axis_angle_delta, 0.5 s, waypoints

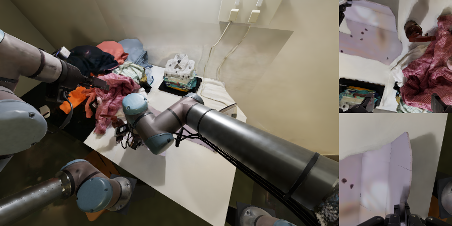R 242 234 183, -10 21 -97, -98 17 14, 9. L 379 396 424, 49 -1 -87, 2 100 0, 88. Camera 84 1 757, 51 18 -84, 19 -98 -10

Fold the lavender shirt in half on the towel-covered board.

right position: 0.7 -0.1 0.5; rotation: 0.68 0.35 -0.65 0.4; gripper: 0.0
